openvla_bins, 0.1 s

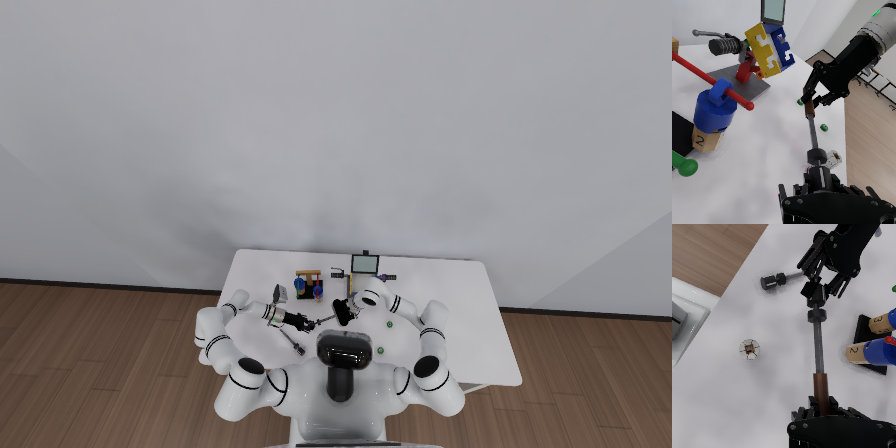R 37 388 1160, -27 48 84, -35 -86 38, 17. L -111 437 1139, 82 41 39, 27 33 -90, 26. Camera 1281, 0 -63 -78

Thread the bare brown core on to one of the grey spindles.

123 129 127 128 128 128 0 128 128 128 128 128 128 0
